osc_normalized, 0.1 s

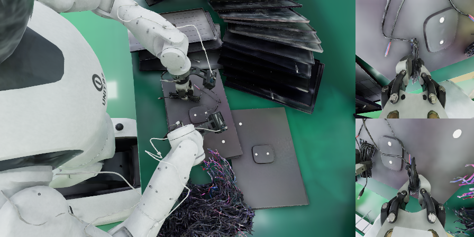R 356 -17 51, 23 36 -90, 30 -91 -29, 7. L 346 144 47, 15 -22 -96, -27 -95 17, 7. Camera 263 -237 867, 4 34 -94, 99 -13 0

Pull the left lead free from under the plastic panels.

[-0.002, 0.003, 0.002, 0.000, 0.000, 0.000, 1.00, 0.000, 0.000, 0.000, 0.000, 0.000, 0.000, 1.00]
